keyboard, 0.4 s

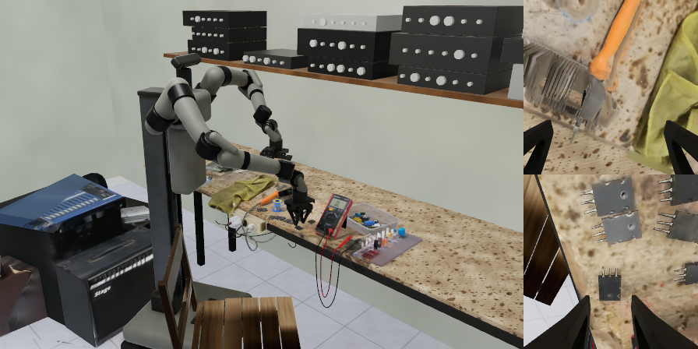R 144 789 1636, 1 100 1, 81 -1 58, 33. L 58 683 1940, -2 100 1, -95 -2 33, 89. Camera 819, 0 34 94, 100 0 0

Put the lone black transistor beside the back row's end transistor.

R> a1 f7 w1
